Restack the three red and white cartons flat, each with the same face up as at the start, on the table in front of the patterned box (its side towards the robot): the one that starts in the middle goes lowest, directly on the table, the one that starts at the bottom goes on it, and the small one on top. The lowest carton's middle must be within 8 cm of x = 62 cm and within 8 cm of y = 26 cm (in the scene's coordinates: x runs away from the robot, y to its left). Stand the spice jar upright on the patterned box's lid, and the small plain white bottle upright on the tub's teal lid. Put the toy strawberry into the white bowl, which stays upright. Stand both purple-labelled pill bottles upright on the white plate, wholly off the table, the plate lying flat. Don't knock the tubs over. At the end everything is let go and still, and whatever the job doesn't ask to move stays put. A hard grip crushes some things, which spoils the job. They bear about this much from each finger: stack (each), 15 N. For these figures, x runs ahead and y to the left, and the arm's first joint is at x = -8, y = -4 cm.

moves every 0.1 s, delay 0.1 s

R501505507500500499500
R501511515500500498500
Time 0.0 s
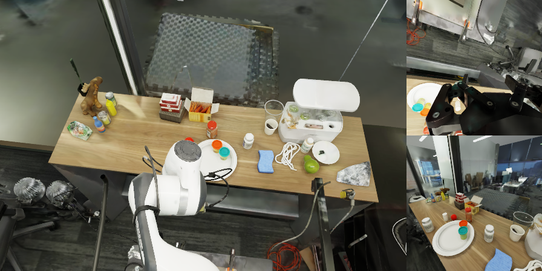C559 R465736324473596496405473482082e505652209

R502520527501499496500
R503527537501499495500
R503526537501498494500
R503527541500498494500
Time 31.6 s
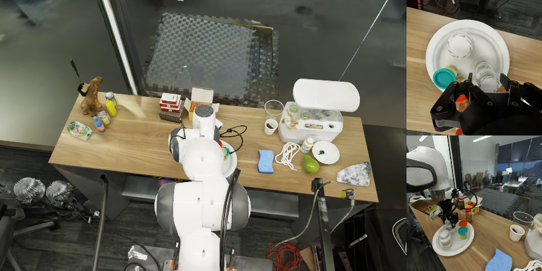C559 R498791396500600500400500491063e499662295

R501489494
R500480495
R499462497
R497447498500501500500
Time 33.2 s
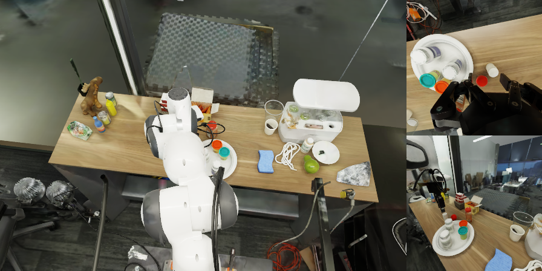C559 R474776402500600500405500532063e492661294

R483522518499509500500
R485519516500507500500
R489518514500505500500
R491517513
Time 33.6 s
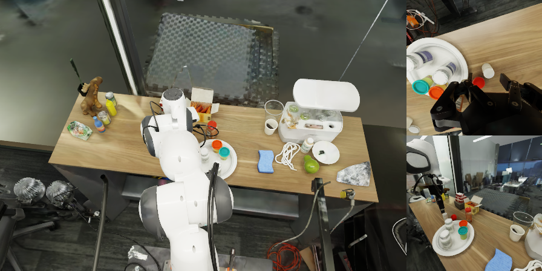C559 R470780404500600499408501539063e490664297

R494517512
R495518512
R495519511
R494517512
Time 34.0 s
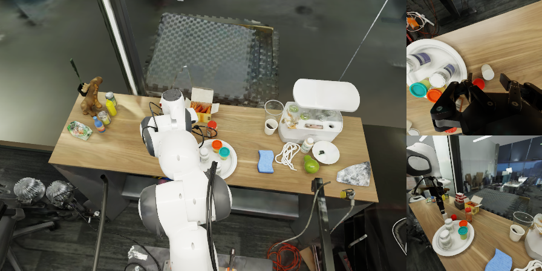C559 R470782405501600499409501540063e489665298

R494514512
R494512513
R494510513
R494510513
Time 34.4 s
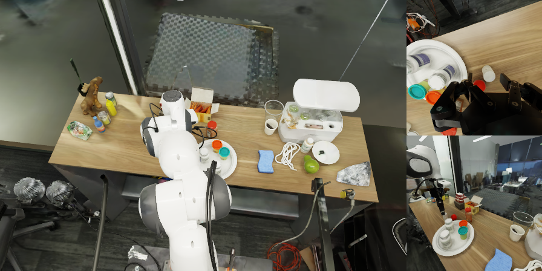C559 R470784404501600498409502540063e489666299

R494510513
R494509511
R496507508
R498504505
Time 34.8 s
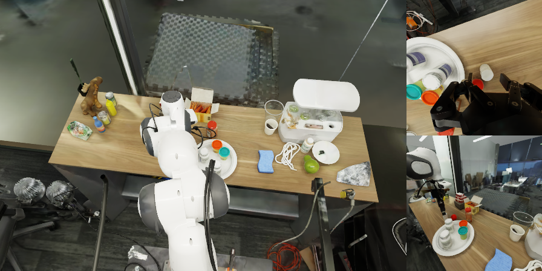C559 R469786407500600499409501541063e488667301

R500500502
R501498500
R501497499
R500498498
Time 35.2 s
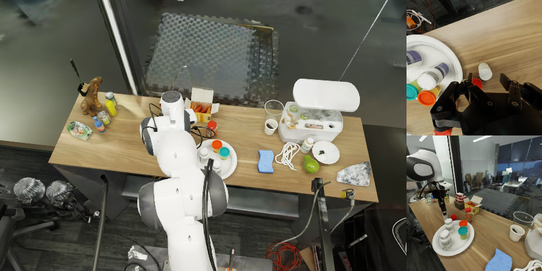C559 R468787408500600500409500541063e487669302

R500498497
R500499497
R500499497
R500499497
R500499497
R500499497
R500504498
R500509498
R500516499
R499521500
R499524501
R499525503
